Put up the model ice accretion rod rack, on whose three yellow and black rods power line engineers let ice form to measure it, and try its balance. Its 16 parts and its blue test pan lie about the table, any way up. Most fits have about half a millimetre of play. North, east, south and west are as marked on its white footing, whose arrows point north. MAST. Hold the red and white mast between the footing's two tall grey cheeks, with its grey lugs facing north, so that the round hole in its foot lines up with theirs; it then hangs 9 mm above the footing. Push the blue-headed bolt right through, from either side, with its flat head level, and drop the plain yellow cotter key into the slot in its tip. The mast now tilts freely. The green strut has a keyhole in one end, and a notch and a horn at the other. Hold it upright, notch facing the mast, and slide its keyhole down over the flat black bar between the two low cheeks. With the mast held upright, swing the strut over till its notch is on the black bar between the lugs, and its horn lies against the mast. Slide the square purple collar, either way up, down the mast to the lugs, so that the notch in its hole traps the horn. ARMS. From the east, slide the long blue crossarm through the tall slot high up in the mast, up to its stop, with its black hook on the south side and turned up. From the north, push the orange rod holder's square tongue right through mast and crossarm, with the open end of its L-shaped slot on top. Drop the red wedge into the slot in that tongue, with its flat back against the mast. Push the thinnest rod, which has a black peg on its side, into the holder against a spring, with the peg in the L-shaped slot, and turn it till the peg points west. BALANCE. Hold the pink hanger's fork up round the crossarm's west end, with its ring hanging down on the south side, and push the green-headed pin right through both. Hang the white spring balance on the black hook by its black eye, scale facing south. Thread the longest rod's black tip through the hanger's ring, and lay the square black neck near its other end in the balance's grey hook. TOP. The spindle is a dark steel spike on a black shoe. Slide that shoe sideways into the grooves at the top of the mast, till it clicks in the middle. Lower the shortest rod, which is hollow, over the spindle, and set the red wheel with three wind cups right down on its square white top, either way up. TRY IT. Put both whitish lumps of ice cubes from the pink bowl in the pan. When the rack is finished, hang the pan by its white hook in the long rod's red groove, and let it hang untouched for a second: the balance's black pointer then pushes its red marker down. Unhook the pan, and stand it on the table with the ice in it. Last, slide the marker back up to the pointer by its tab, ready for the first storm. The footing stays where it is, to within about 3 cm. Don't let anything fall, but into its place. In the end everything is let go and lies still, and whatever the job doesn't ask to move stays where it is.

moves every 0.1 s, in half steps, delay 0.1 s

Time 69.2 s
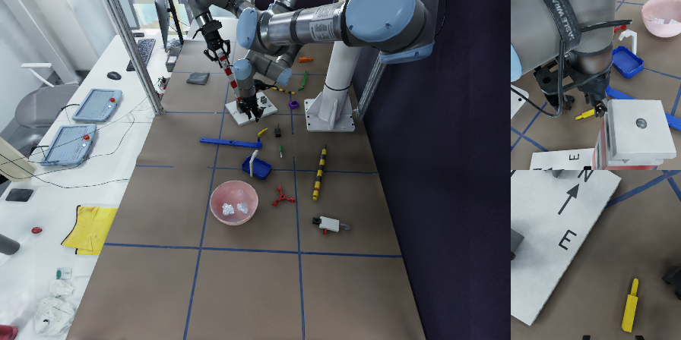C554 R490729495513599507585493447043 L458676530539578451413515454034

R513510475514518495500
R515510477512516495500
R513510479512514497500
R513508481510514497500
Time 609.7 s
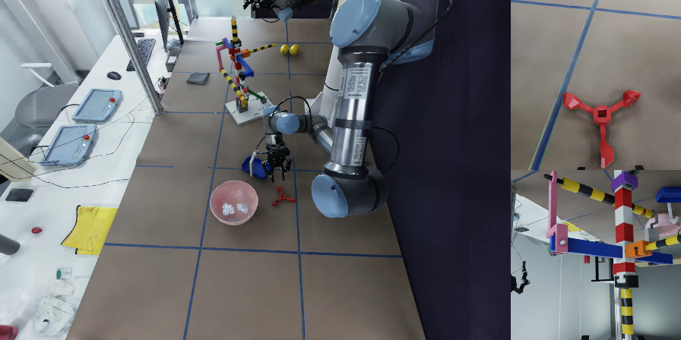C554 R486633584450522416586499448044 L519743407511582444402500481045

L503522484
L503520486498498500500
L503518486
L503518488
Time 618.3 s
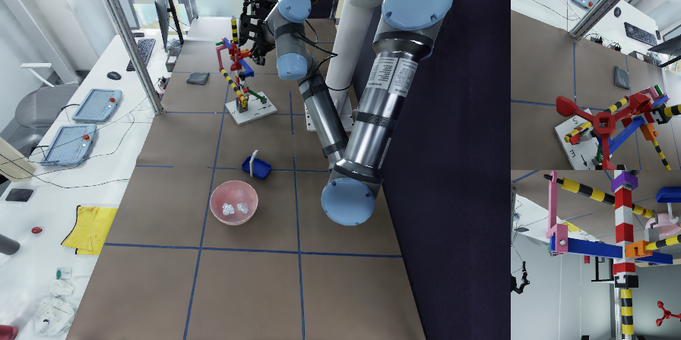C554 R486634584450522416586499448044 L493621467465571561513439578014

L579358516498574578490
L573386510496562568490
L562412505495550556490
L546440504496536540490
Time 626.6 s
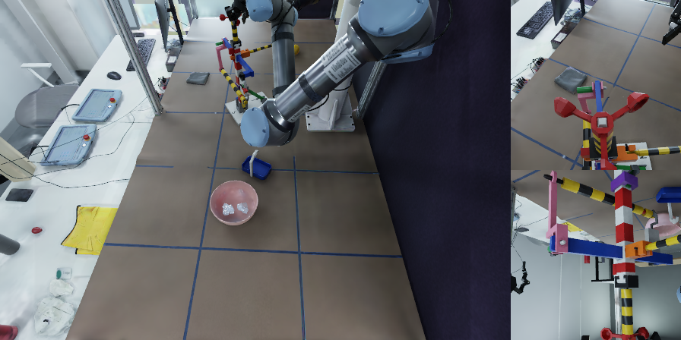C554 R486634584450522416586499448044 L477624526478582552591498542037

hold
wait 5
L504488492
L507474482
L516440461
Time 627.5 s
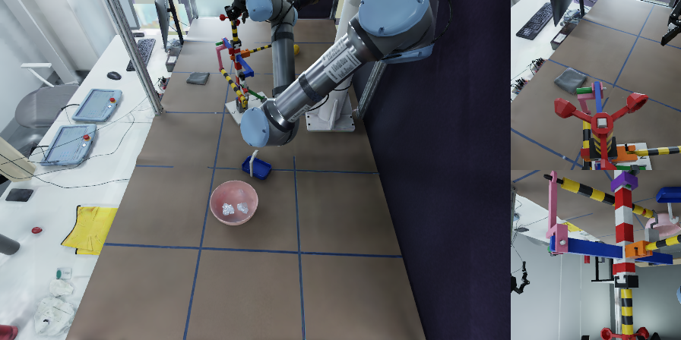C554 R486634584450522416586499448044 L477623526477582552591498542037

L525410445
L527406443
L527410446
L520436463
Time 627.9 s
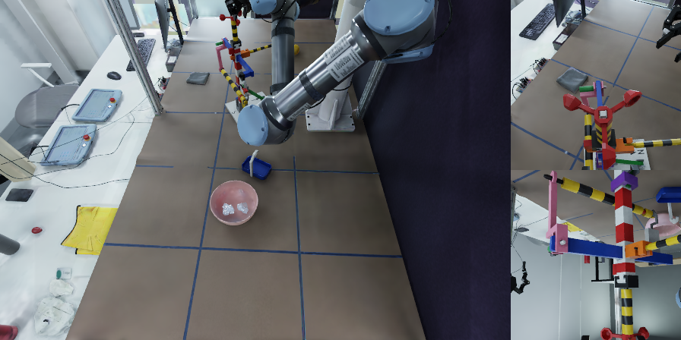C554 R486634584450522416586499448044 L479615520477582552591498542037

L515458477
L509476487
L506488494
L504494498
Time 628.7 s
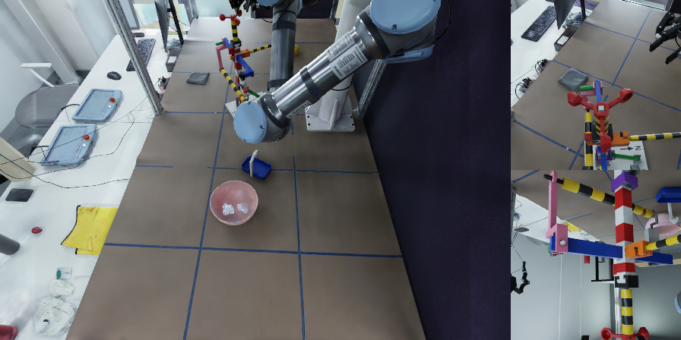C554 R486634584450522416586499448044 L481608516478582552591498542037

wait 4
L483522489498494496500
L440574455487482489500
L380652396475466475500
L387644400477468477500
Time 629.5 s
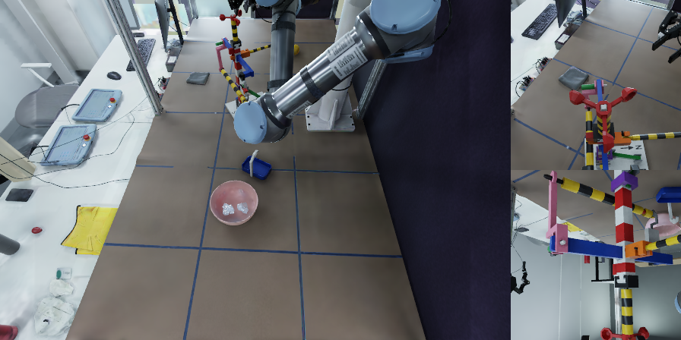C554 R486634584450522416586499448044 L479611515478583551590497544037

L345718326464450464500
L380674356472460471500
L356748269462444460500
L392698309470456468500
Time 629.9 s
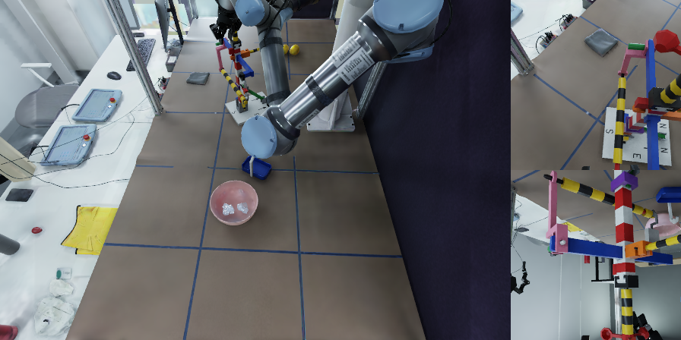C554 R486634584450522416586499448044 L463632499481591536580493559037

L422650350477466475500
L417712264468452464500
L440668309474462471500
L456636342479468477500
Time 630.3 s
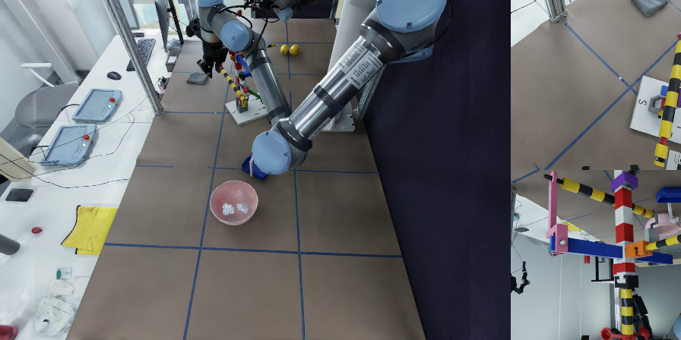C554 R486634584450522416586499448044 L451655477488597522567492573037

L460698244470452466500
L473658291476460471500
L481628327481468477500
L502680234472452465500
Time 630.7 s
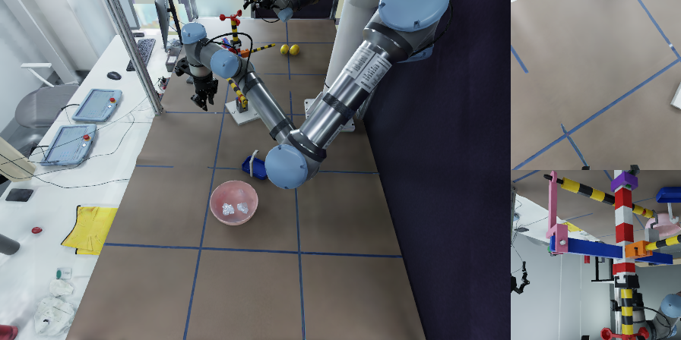C554 R486634584450522416586499448044 L445676452498599510553493584037

L509642285479462473500
L511614325483470477500
L541654248476456469500
L537620298481466475500
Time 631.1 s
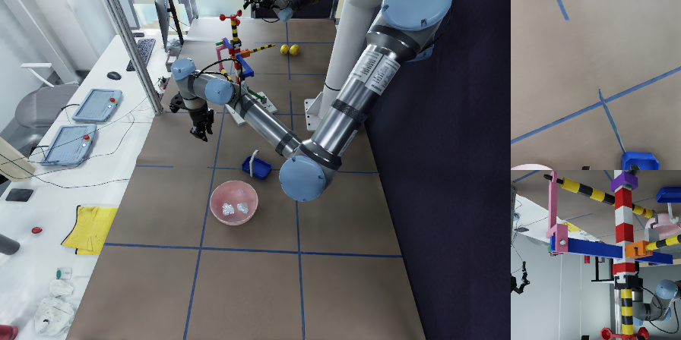C554 R486634584450522416586499448044 L445693427508600501539496592037

L570654224474454465500
L561618283481464473500
L582622263478460471500
L565588326485470479500
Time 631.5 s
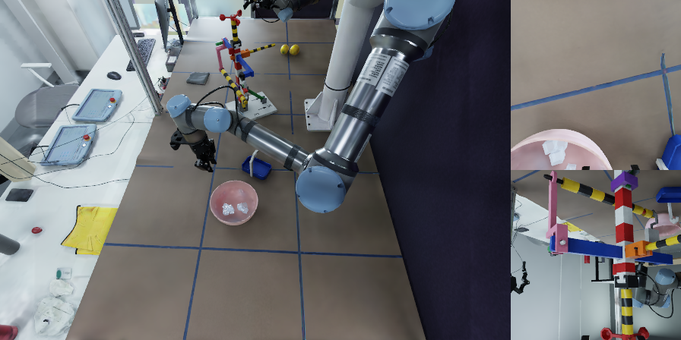C554 R486634584450522416586499448044 L451709399520598495523501597037

L562574351487474481500
L543548400491482488500
L529530436494490492500
L518516465496494496500
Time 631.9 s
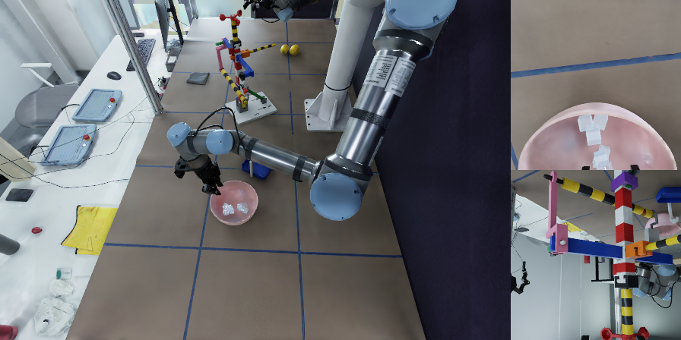C554 R486634584450522416586499448044 L458718381529595492513505599037

L509508481
L505504490
L504502494
L502502496
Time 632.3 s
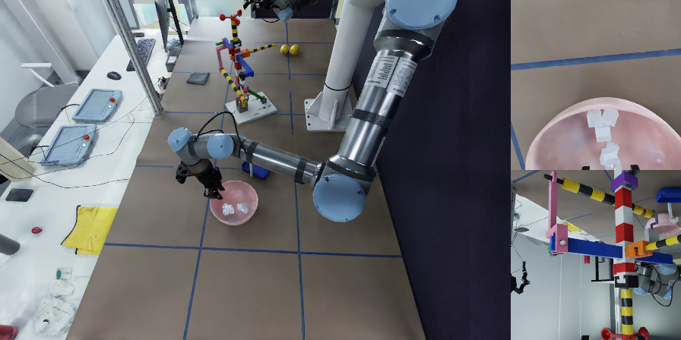C554 R486634584450522416586499448044 L459720378530595491511506599037

hold
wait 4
L504510500
L506522500
L506522500
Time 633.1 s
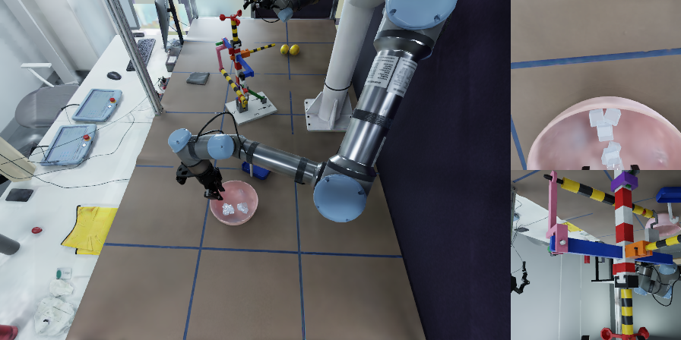C554 R486634584450522416586499448044 L459720377530595491511506599037

L510532499500498500500
L512536499
L514542499
L516546499498498500500
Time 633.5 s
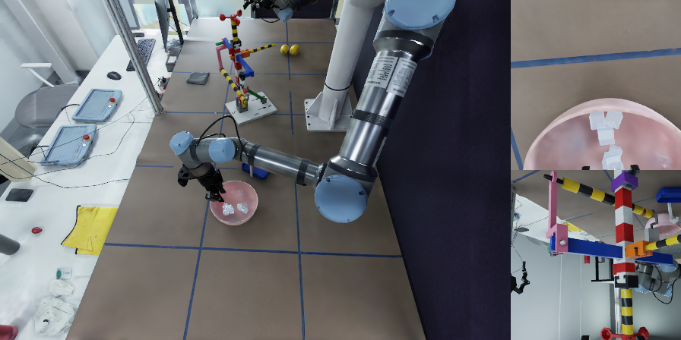C554 R486634584450522416586499448044 L460723377530595491510506599037

L514538501
L514540499
L514540499
L514540497
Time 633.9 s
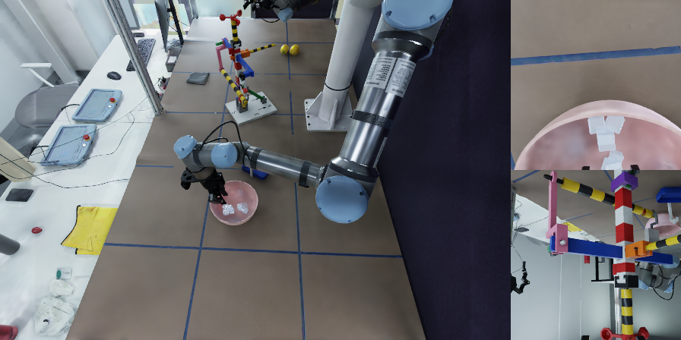C554 R486634584450522416586499448044 L462728376530595491509507599037

L514540497
L512538497
L512536497
L512534499
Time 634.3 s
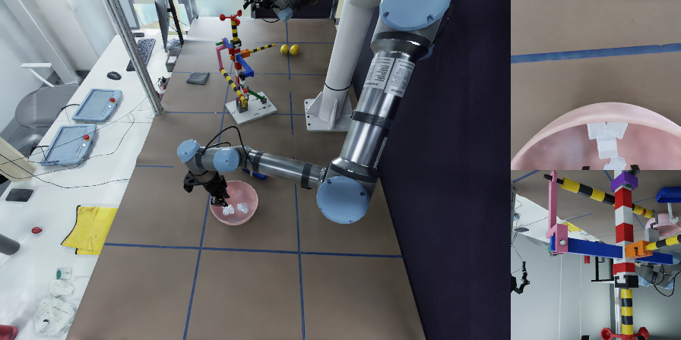C554 R486634584450522416586499448044 L463733376530595490509507599037

L510532499
L510528499
L508526500
L508524500
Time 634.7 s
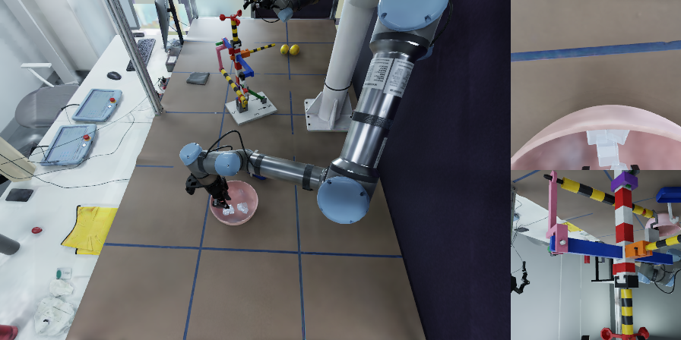C554 R486634584450522416586499448044 L464736376530595490509507599037

L508522500
L508520500
L506518500
L506516500
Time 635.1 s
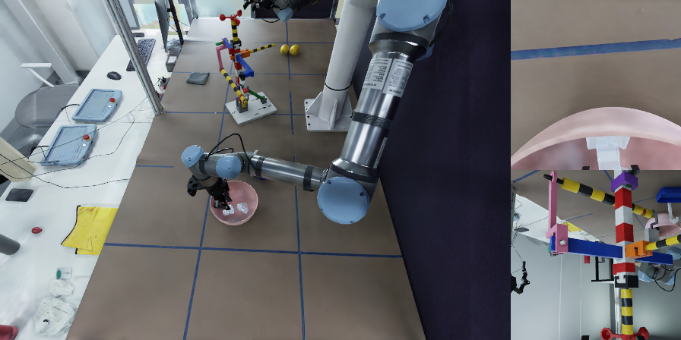C554 R486634584450522416586499448044 L465739375530595490509507599037

L504512500
L504512500
L504510500
L504510500
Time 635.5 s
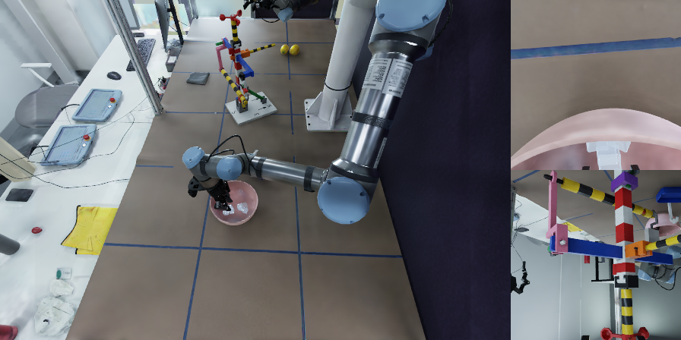C554 R486634584450522416586499448044 L466740375530595490509507599037

L504510500
L504510502
L504510502
L504510502
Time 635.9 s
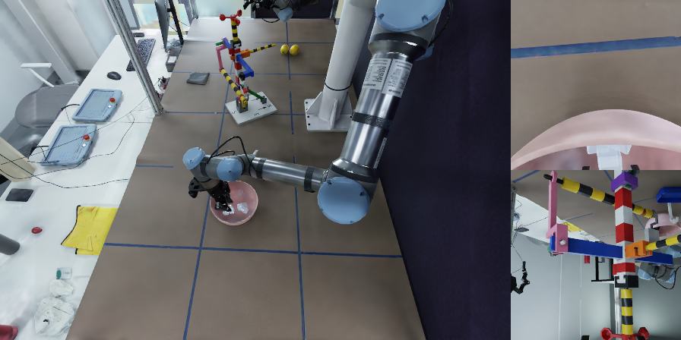C554 R486634584450522416586499448044 L466741375530595490509507599037

L504510502
L504510500
L504510500
L504510500
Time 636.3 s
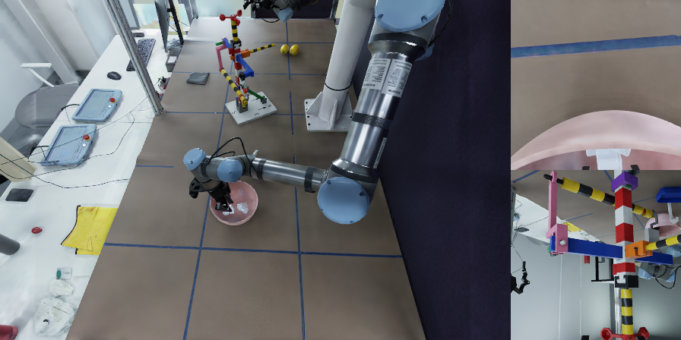C554 R486634584450522416586499448044 L466742375530595490509507599037

L504510500
L504508502
L504506502
L502504502
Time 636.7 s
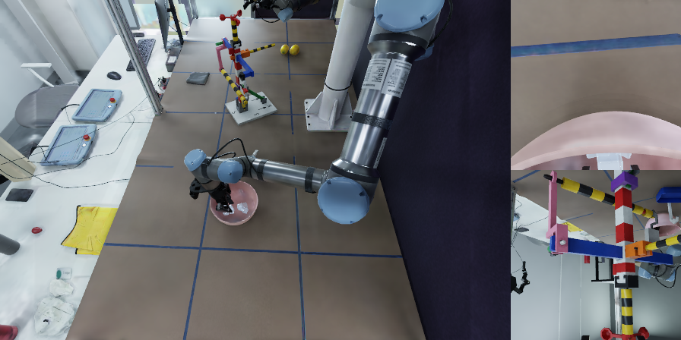C554 R486634584450522416586499448044 L466743375530595490509507599037

hold
hold
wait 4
L500500500500500500462
L500500500500500500462
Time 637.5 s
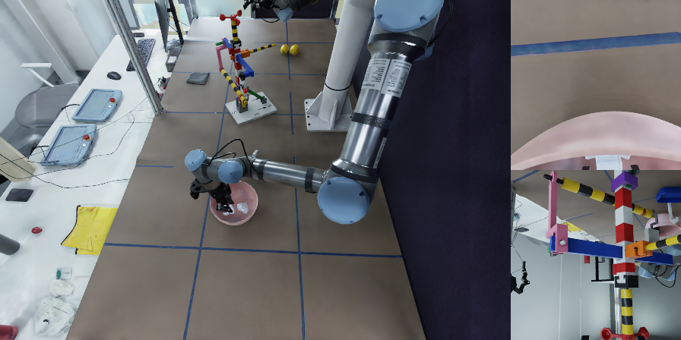C554 R486634584450522416586499448044 L467744375530595490509507599037

L500500500500500500462
hold
L500498500500500500477
L500500500500500500480
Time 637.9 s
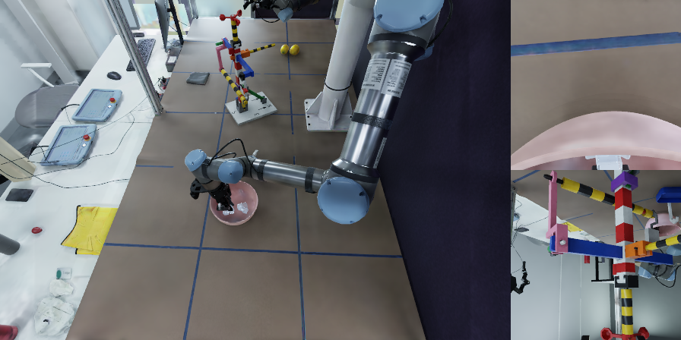C554 R486634584450522416586499448044 L467744375530595490509507599020

L500500500500500500480
L500500500500500500480
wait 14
L494482502
L490464503
L482418505
L474378507
L476346507
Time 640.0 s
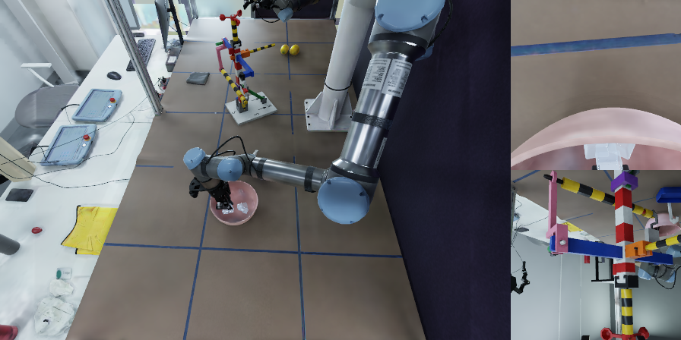C554 R486634584450522416586499448044 L466740375530595490509507599020

L482324507
L488360505
L494382502
L496404500
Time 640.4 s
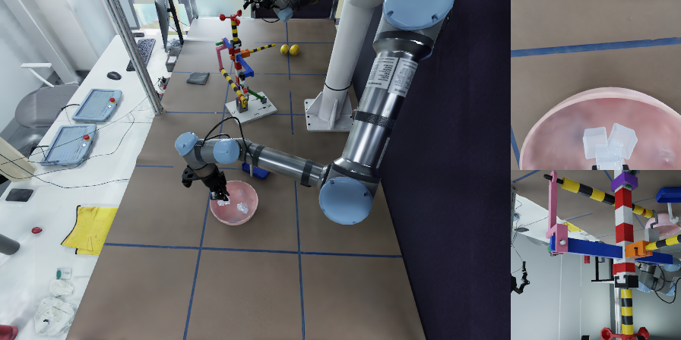C554 R486634584450522416586499448044 L464722376530595490509507599020

L498434500
L498454500
L498474500
L498484500
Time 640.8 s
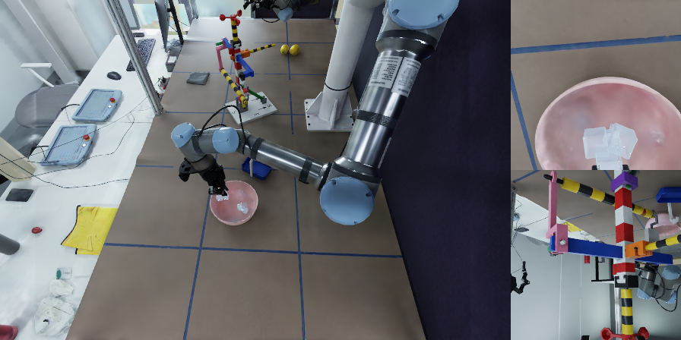C554 R486634584450522416586499448044 L464713376530595490509507599020

L498492500
L498494500
L498496500
hold
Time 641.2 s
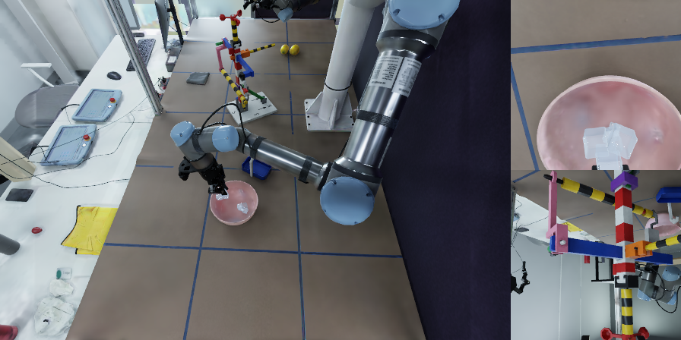C554 R486634584450522416586499448044 L464712376530595490509507599020

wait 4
L499504526496508500490
L505510594488528501490
L516516683478554505490
L534518765472574509490
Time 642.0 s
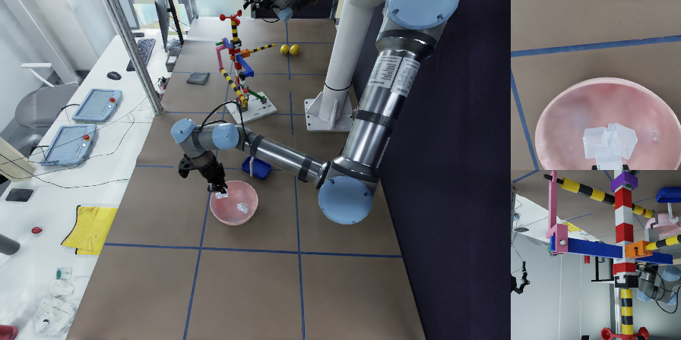C554 R486634584450522416586499448044 L463712380529595487513509599020

L532514731476564509490
L545508744481566513490
L547504704487554513490
L538502648490540509490
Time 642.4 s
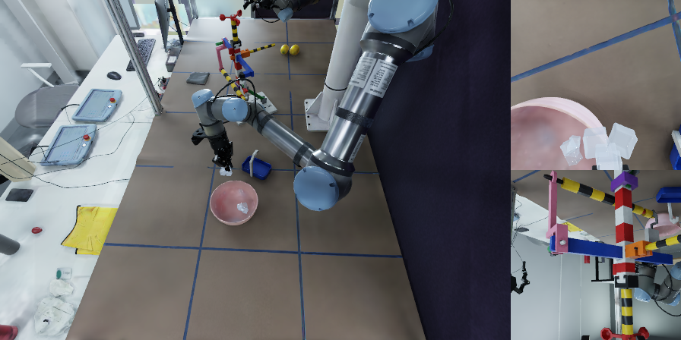C554 R486634584450522416586499448044 L467713408520594471539520590020

L527502597494526506490
L517502553498514502490
L509502526498508502490
L507502514
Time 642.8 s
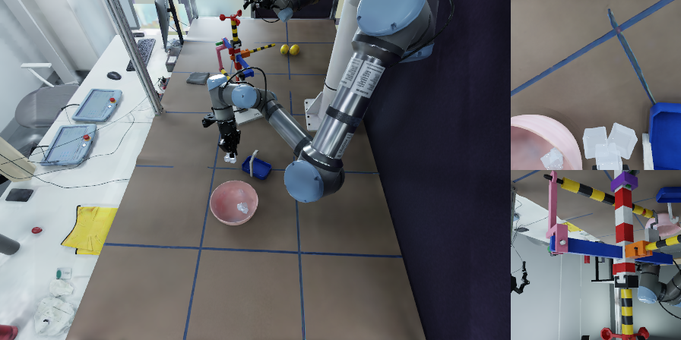C554 R486634584450522416586499448044 L470713422512593466550524583020

L504502506
L504502504
hold
hold
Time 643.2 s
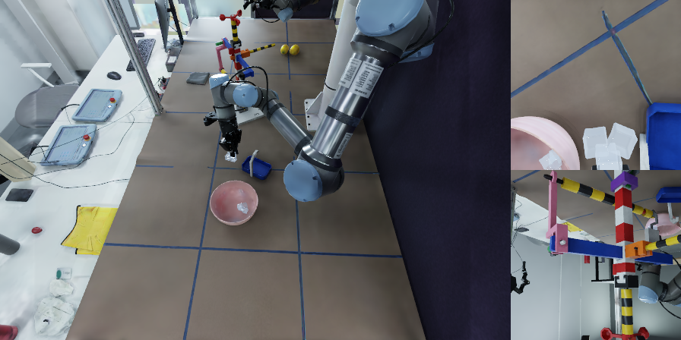C554 R486634584450522416586499448044 L471714423511593465551524582020

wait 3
L519526515506494496490
L567580555517482489490
L619628590529470478490
L635638599531468476490
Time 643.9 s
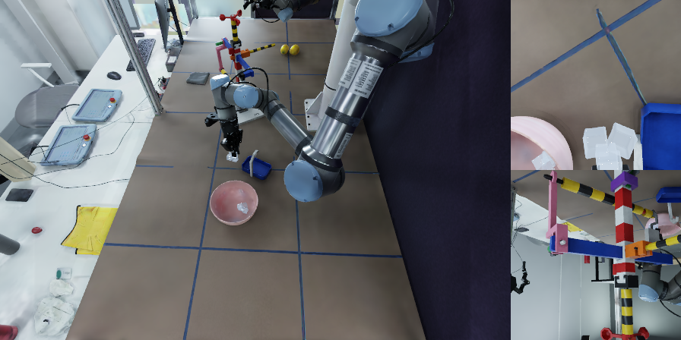C554 R486634584450522416586499448044 L473717426514594468549521584020

L612608578523474481490
L577570552515482485490
L544538528508490492490
L523520513504496496490
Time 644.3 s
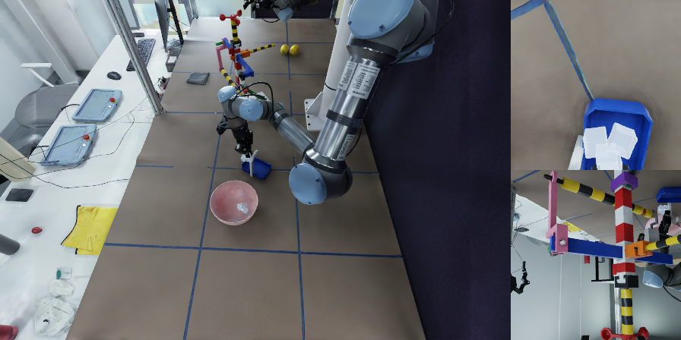C554 R486634584450522416586499448044 L487730436524595480541509591020

L510510505
L506506504
L502502502
hold
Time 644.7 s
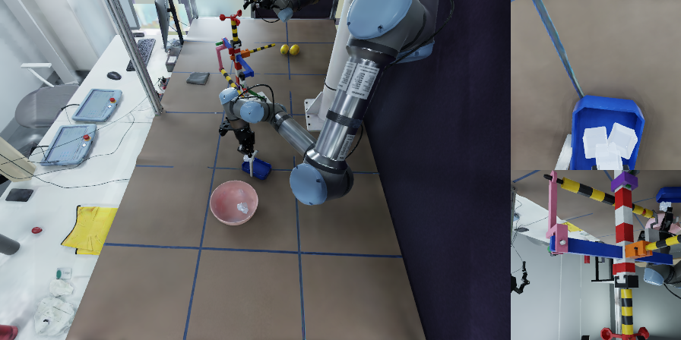C554 R486634584450522416586499448044 L489732437526595482539507592020

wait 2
L502506496
L508512494
L510518491
L512524491
L512526491
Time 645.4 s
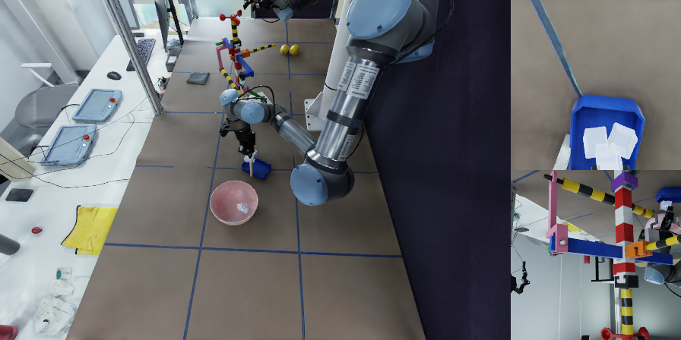C554 R486634584450522416586499448044 L490733437526595482540507592020

L512526493
L510522493500498500490
L506520496
L504520496
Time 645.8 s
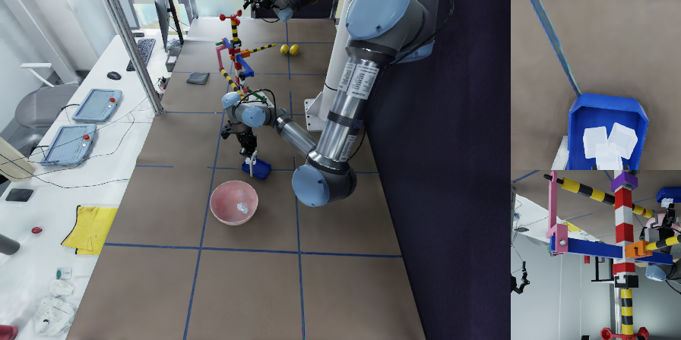C554 R486634584450522416586499448044 L491736436526595482539507592020

L502518498
L502518498
L500516500
L500514500
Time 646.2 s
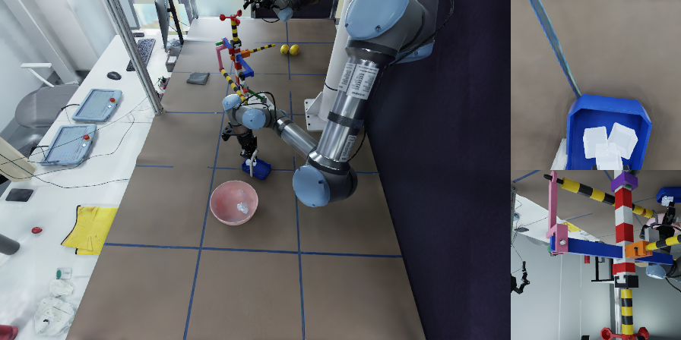C554 R486634584450522416586499448044 L491739436526595482539507592020

L500514500
L500512500
L500512500
L500510500
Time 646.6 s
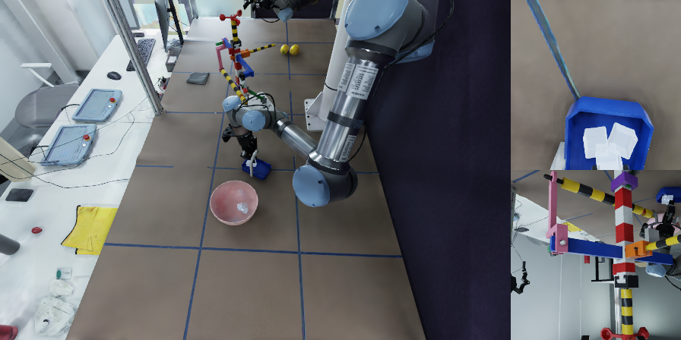C554 R486634584450522416586499448044 L492740436526595482539507592020

L500508500
L500508500
L500508500
L500508500
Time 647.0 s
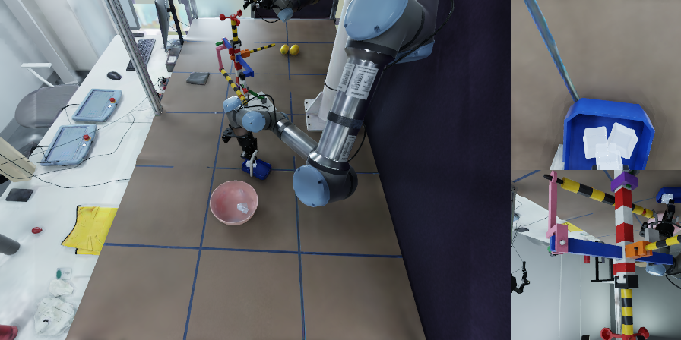C554 R486634584450522416586499448044 L492741436526595482539507592020

L498508498
L498508498
L498508498
L500508500
